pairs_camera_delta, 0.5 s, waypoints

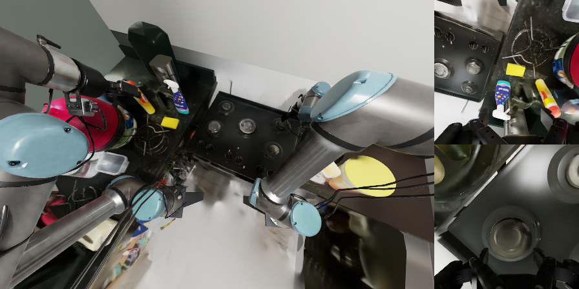R 507 -185 882, 1 27 96, -93 34 -9, 77. L -321 -178 440, 8 -13 99, -100 -4 7, 87. Camera 855, -4 -37 -93

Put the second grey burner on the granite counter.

R: position x=+1 y=+1 z=+8 rotation rx=-0.1 ry=+0.0 rz=-0.3 grip=+1 | L: grip=+1
